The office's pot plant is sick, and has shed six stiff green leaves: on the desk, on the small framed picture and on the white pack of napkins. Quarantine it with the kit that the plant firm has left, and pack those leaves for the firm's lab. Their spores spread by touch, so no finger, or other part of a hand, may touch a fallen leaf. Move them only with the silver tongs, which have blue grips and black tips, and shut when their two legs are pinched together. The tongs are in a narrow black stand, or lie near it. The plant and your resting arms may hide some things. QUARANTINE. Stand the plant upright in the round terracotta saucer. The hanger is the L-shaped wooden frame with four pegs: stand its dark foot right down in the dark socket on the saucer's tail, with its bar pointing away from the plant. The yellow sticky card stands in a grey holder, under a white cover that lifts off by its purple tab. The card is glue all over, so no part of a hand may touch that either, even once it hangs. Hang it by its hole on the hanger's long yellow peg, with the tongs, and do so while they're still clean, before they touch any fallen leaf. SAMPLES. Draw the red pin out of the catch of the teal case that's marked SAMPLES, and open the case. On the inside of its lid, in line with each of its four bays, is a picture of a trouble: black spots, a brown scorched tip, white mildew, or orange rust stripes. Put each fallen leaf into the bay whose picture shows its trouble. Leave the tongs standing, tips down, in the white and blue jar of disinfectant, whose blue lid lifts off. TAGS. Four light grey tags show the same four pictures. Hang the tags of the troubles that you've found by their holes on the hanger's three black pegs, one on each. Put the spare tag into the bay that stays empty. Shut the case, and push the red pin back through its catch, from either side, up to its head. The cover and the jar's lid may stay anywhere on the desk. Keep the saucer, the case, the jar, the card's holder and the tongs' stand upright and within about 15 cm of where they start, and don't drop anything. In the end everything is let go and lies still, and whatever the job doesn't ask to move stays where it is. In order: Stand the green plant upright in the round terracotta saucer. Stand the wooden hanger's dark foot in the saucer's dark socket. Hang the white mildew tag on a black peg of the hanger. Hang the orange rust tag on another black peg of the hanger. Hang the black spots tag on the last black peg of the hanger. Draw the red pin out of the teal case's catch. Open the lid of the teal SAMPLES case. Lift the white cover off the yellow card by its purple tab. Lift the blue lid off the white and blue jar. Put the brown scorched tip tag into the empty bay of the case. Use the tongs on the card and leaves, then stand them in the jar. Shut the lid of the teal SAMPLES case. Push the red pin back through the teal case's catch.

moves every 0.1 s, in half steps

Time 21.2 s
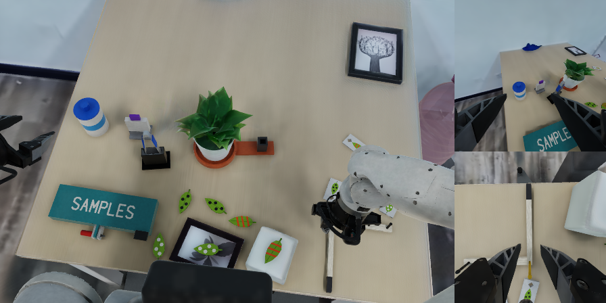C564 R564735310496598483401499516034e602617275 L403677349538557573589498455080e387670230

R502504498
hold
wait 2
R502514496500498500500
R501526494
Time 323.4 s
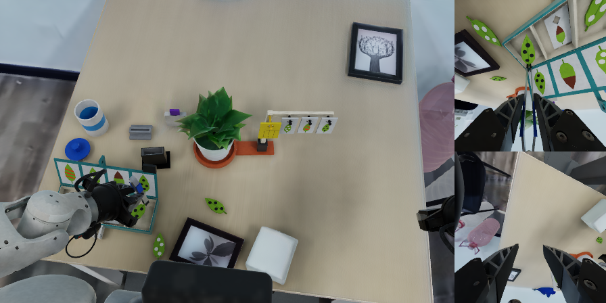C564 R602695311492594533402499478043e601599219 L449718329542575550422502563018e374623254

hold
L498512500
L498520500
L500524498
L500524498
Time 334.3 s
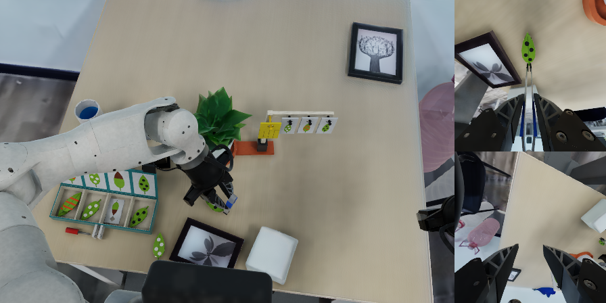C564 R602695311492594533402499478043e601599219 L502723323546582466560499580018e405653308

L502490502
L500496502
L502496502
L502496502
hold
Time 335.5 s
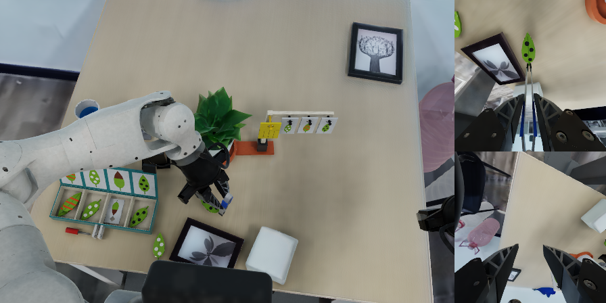C564 R602695311492594533402499478043e601599219 L499719321544581461563503578018e404651308

L486488499
L486490499498502500490
L479486494496504502490
L475484492494506502490
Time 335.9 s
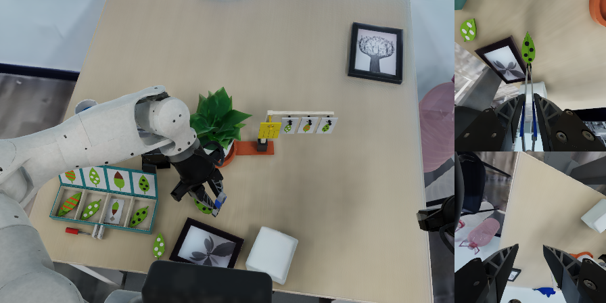C564 R602695311492594533402499478043e601599219 L495716320541581458565507576018e403650308

L477484494494506501490
L478486496496504500490e492474501
L476488496496504500490e492470501
L471492494498508502490
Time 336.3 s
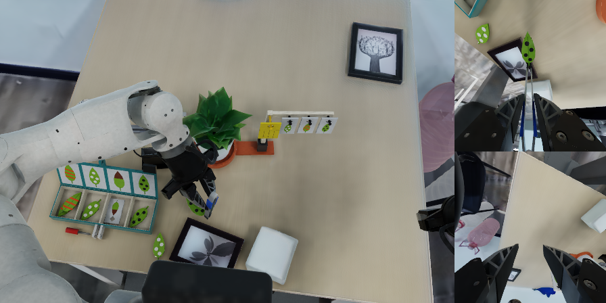C564 R602695311492594533402499478043e601599219 L490713318539579453568510573018e401646307

L471492492496508502490
L473490492496506502490
L475492494496506500490
L473494492498506500490
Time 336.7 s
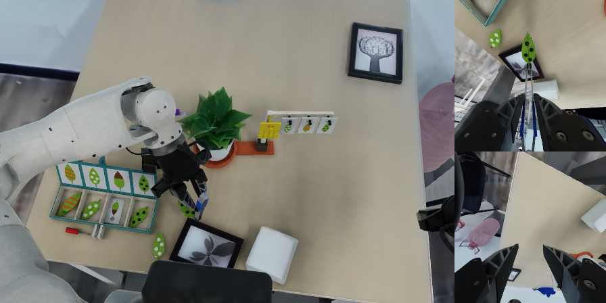C564 R602695311492594533402499478043e601599219 L486711317536578449571512569018e400645307

L471498492498506500490e492474497
L471498490498508500490e494470499
L469498493498508502490
L471496492498508500490
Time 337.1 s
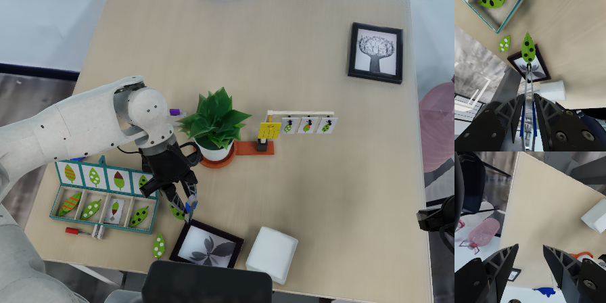C564 R602695311492594533402499478043e601599219 L479710315533577446575513565018e398640306

L473498492498508498490
L471502490500510498490e494480497
L471504490500510500490e494474497
L469502493500508500490
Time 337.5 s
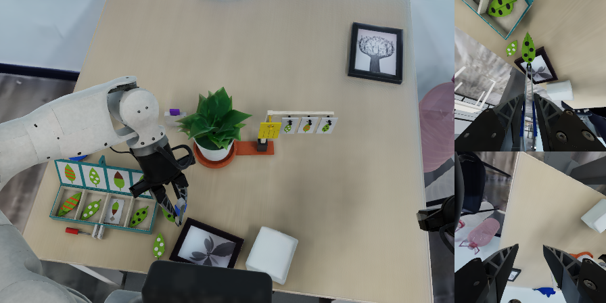C564 R602695311492594533402499478043e601599219 L474710313530577444579513560018e396637304

L471502492500508500490
L471506492500510500490
L471508494502512498490e496480496
L469508495502510498490e496476496
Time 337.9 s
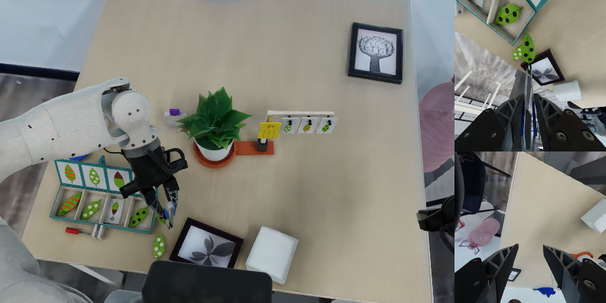C564 R602695311492594533402499478043e601599219 L469711312528576442583511554018e395636303

L468506497502510500490
L472506496502510498490
L472508496504510498490
L472510498504510498490e498482496
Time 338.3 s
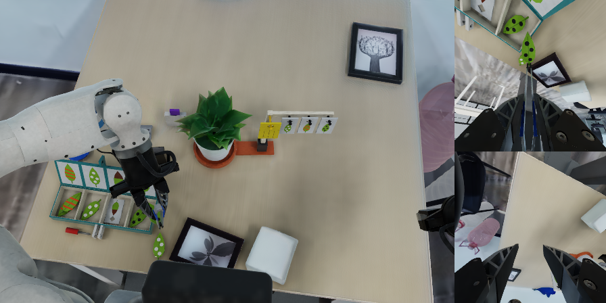C564 R602695311492594533402499478043e601599219 L462712311524577442587509548018e393634302

L472510498502512498490e500476500
L472508500502512500490
L474508502504510498490
L480506502502506498490
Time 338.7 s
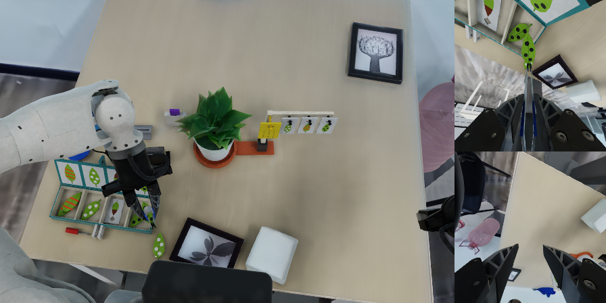C564 R602695311492594533402499478043e601599219 L458713311521578441591506541018e393631301

L482504502502506500490e504478502
L482506503502506500490e506472505
L480504506502506500490
L482504505502506500490
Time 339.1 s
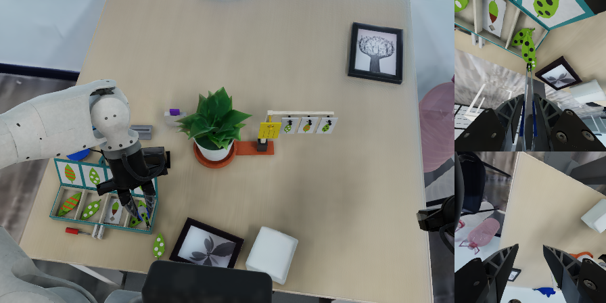C564 R602695311492594533402499478043e601599219 L454714312519579441593505537018e394628302

L484504505504506500490
L486504505502506498490e508476503
L488504503502506498490e511472507
L484502505
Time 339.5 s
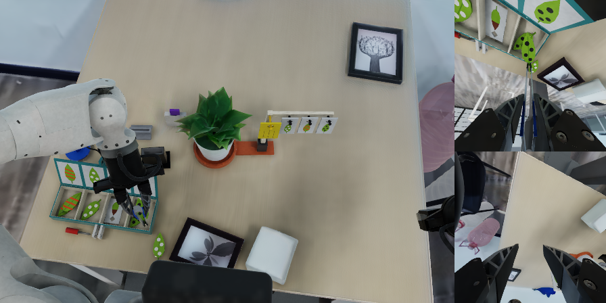C564 R602695311492594533402499478043e601599219 L453714312518579442594503534018e395625302

L486502503502504500490
L488504503
L492504503e513478507
L492506503500502500490e517474511
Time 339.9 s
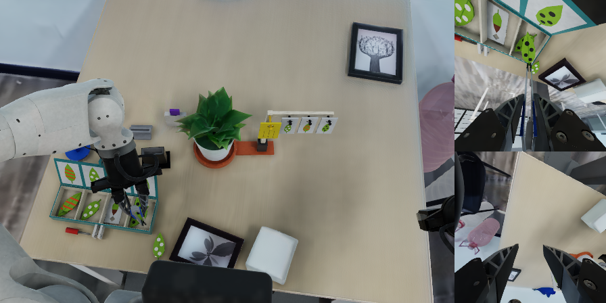C564 R602695311492594533402499478043e601599219 L451715313518579442595502532018e395623302

L490506503
L494510502502502502490
L494510502
L496510500
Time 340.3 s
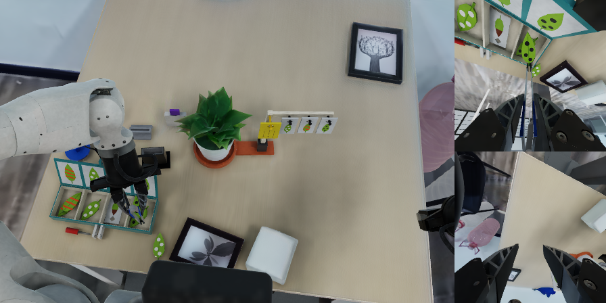C564 R602695311492594533402499478043e601599219 L450716314517580443595502531018e397621303

L494512499500502500490e513490509
L494512501e515488511
L492506503
L496504502
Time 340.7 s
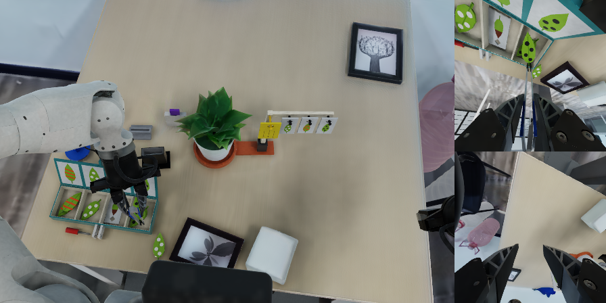C564 R602695311492594533402499478043e601599219 L449717313516580443595502530018e398620304

hold
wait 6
L500512498
L500522496
L500516496
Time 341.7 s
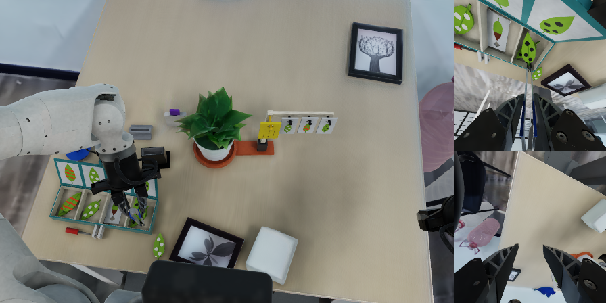C564 R602695311492594533402499478043e601599219 L449720313516580443595502530018e399621305

L500512498
L500514500
L502512500
L502508500
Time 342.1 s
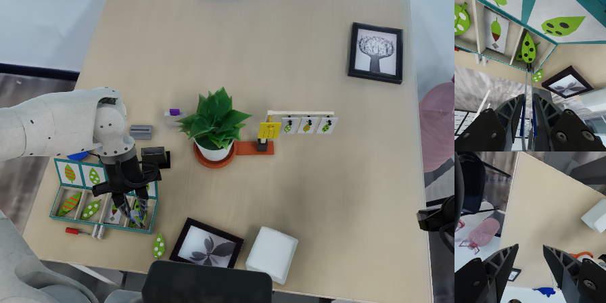C564 R602695311492594533402499478043e601599219 L449723313516580443595503530018e399622306

L502506500
hold
L500500502500502498514
hold
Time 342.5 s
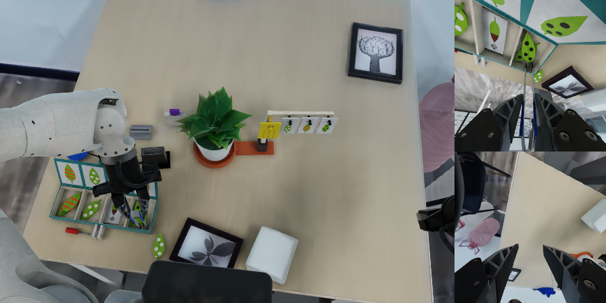C564 R602695311492594533402499478043e601599219 L449723313516580442596502529025e399623306

hold
L502500500500500500491
L502500500500500500490
L500500500500500500493
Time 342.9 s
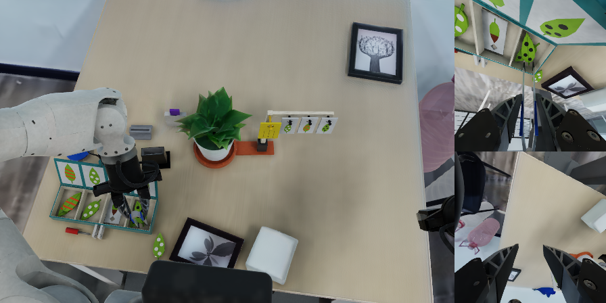C564 R602695311492594533402499478043e601599219 L449723313516580442596502529023e399623306

hold
hold
hold
L500488500
L500476500
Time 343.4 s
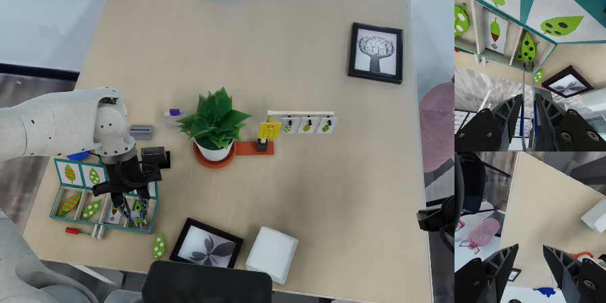C564 R602695311492594533402499478043e601599219 L449722313516580442596502529023e399622306

L500470500
L500470500
L500470500
L500472502
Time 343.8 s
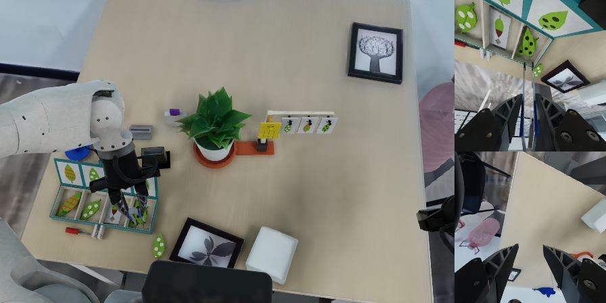C564 R602695311492594533402499478043e601599219 L449716313516580442596502529023e398619304

L500484502
L500494500
hold
hold
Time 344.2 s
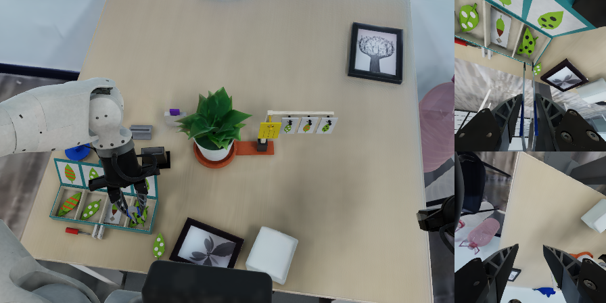C564 R602695311492594533402499478043e601599219 L449715313516580443596502529023e398619303

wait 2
L501494490498502500500
L504488480496506498500
L508488477496506496500
L508494475498508496500
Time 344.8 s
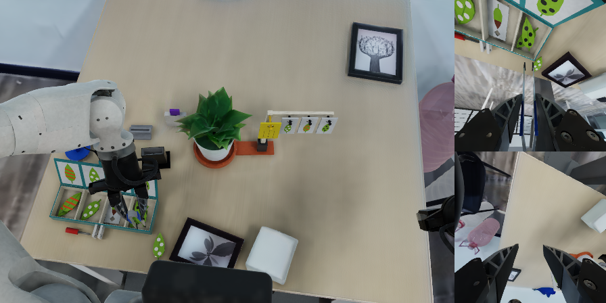C564 R602695311492594533402499478043e601599219 L450713309515579440597501526023e397618303

L510500473498508498500e508490505
L512502473496508496500e513490507
L508504473496510498500
L504504482498506498500
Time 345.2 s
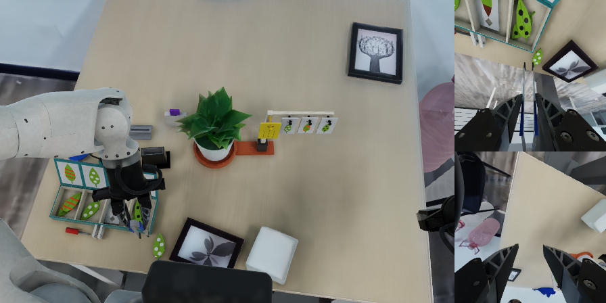C564 R602695311492594533402499478043e601599219 L452713304513577438598500521023e399617304

L506506479498508498500
L510508477496510498500
L512508477494512499500
L510508479496510498500
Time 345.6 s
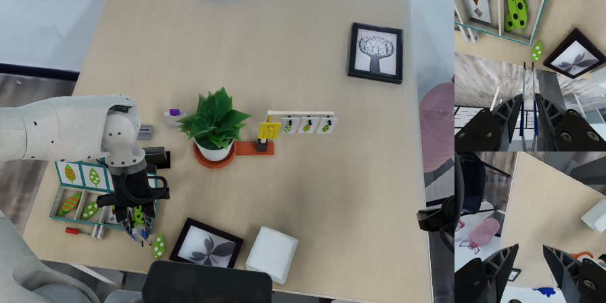C564 R602695311492594533402499478043e601599219 L454715300510575435599500515023e401618306

L510508481498510496500
L507506487498506498500
L507506489498506498500
L509508489496508498500
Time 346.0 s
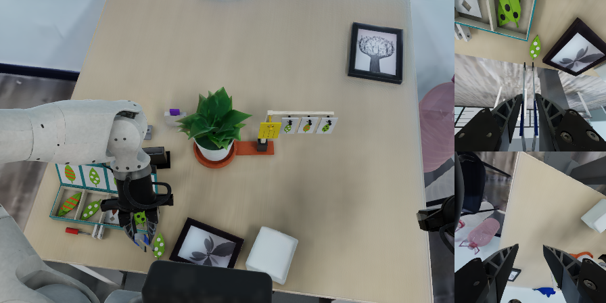C564 R602695311492594533402499478043e601599219 L455716298508574433600499510023e402619307

L509508489496508498500
L507508493498506498500
L507508493498506498500
L507508493498506500500
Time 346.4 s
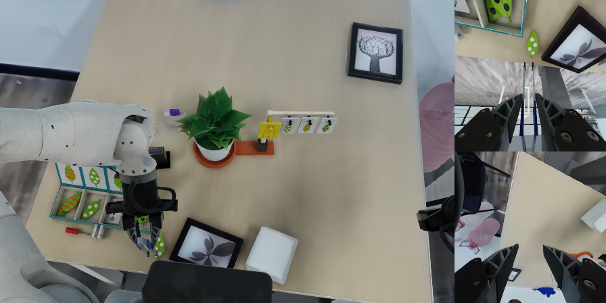C564 R602695311492594533402499478043e601599219 L457717296505572431600498505023e404620309

L506506496
L506506496500504498500
L506506496498506498500
L506504496
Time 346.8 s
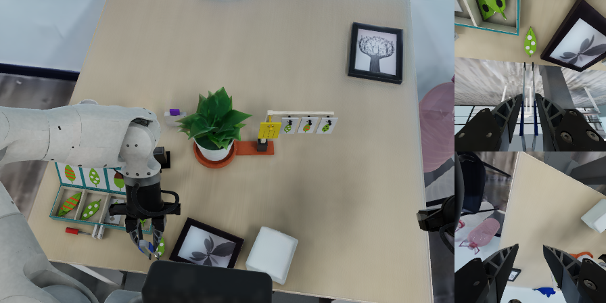C564 R602695311492594533402499478043e601599219 L458718295503572430600498502023e406621310

L504506498
L502508500
L500510500
L502512502
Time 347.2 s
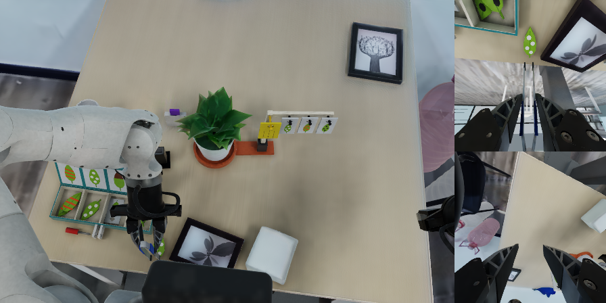C564 R602695311492594533402499478043e601599219 L458720294503571430600498502023e407622311

L502512502
L502510500
L502508500
L502506502e496514500
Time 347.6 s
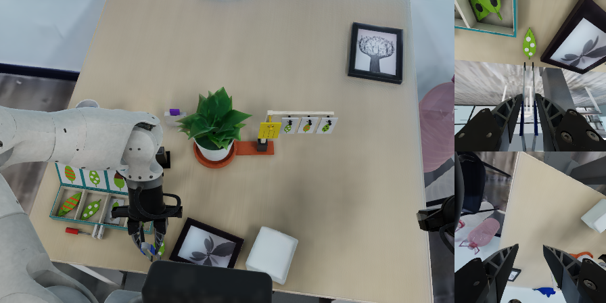C564 R602695311492594533402499478043e601599219 L458721294503571430600498502023e407623312

Le496512500
hold
hold
hold
L500508502
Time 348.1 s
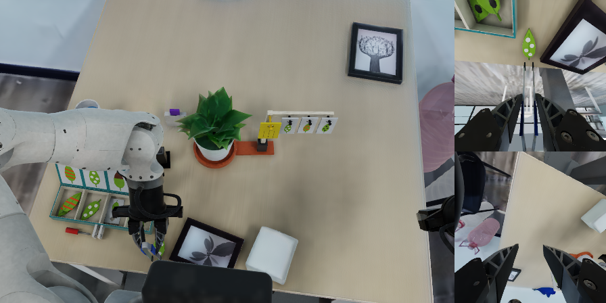C564 R602695311492594533402499478043e601599219 L458722294503571430600498502023e406624311

L500516500
L500516498502498500500
L502514500
L502512498
